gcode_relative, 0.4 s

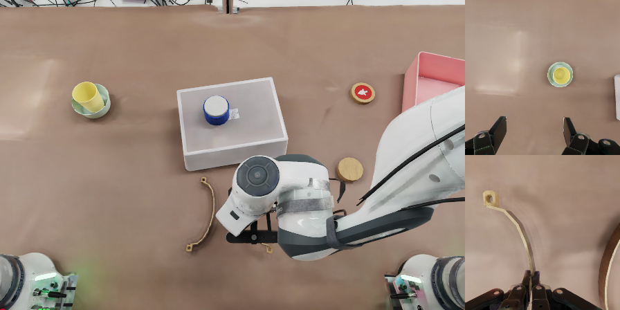R 177 -59 60, 2 -2 -100, -3 100 -2, 2. L 527 543 499, 2 1 -100, 3 -100 -1, 67. Camera 19 -15 867, 37 1 -93, 0 -100 0

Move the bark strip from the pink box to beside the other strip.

T1 G91 G1 X-0.4 Y0.0 Z-19.6 A0.0 B0.0 C0.5 S0.1
T2 G91 G1 X0.0 Y0.0 Z0.0 A0.0 B0.0 C0.0 S67.4
